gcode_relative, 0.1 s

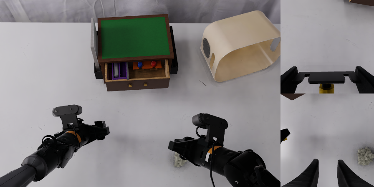R 234 -98 196, 46 44 -77, -3 -86 -51, 24. L 325 165 79, 60 -23 -77, 2 -96 29, 74. Camera -9 8 972, 45 1 -89, 2 -100 0

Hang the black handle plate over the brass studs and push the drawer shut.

T1 G91 G1 X-2.8 Y5.7 Z-1.3 A3.5 B0.2 C-1.9 S29.2
T2 G91 G1 X-0.3 Y-12.6 Z4.1 A-4.0 B-0.5 C0.9 S33.2
